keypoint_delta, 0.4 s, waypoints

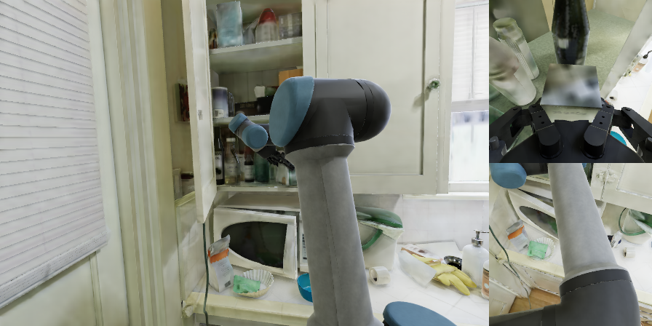R 171 115 986, 68 65 34, 46 -1 -89, 64. Camera 554, 0 9 100, 100 3 0

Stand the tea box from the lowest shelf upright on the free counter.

R494490440517498467481499538
